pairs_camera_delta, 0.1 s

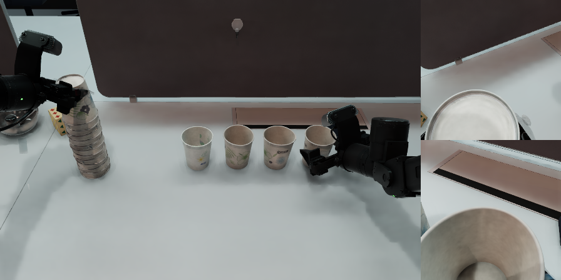R 247 16 796, -42 -20 88, 89 -30 36, 86. L -270 -98 676, 44 -19 88, 88 31 -37, 56. Camera 583, 0 -76 -65

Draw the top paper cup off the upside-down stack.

R: position x=+5 y=-8 z=-20 rotation rx=+0.5 ry=+0.2 rz=+0.0 grip=+1 | L: position x=-1 y=-11 z=-8 rotation rx=+0.5 ry=-0.4 rz=-0.3 grip=-7
